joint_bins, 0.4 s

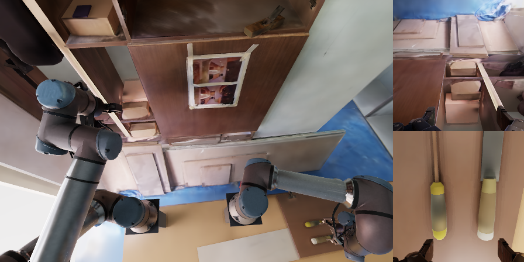R joints -23 -18 84 -138 -99 -205, -143 -832 123, -3 34 -94, -100 -7 1, 87. L joints 72 -126 113 -103 -81 -15, 377 324 868, 47 1 -88, 1 100 2, 87. Camera -101 -26 1489, 49 -2 -87, -7 -100 -2

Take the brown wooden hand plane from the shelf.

128 128 128 128 128 128 255 128 128 128 128 128 128 255
